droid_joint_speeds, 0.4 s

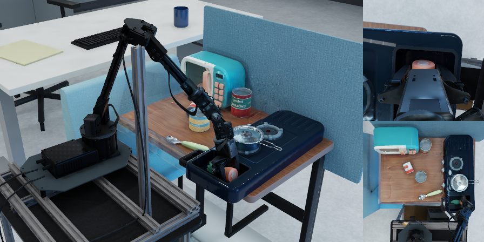R joints -50 23 24 -15 27 44, 214 -281 35, 6 -30 -95, -99 -17 -1, 46. Camera -464 -926 693, 55 68 -48, 78 -63 0

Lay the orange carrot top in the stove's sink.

[0.00, -0.12, -0.01, 0.06, 0.13, -0.07, 0.11]
